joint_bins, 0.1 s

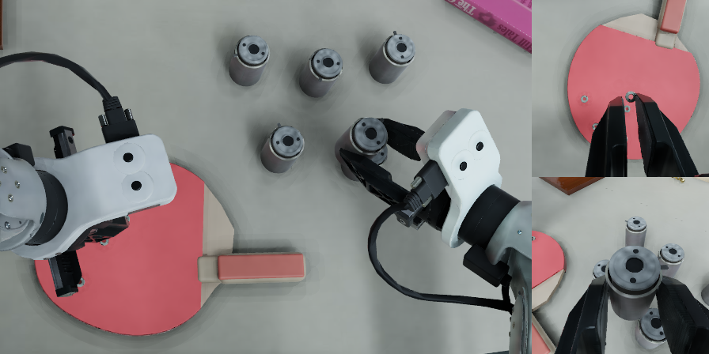R joints -18 -49 -13 -3 28 35 54, 331 -199 105, 65 64 -40, 69 -72 -1, 32. L joints -81 42 -55 -10 -59 72 -24, 279 -2 86, 11 -48 -87, -97 -23 1, 7. Camera 147 -3 733, 24 -17 -96, -6 -98 16

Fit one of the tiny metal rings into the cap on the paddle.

131 132 129 111 129 137 120 89 125 130 126 131 130 126 122 8
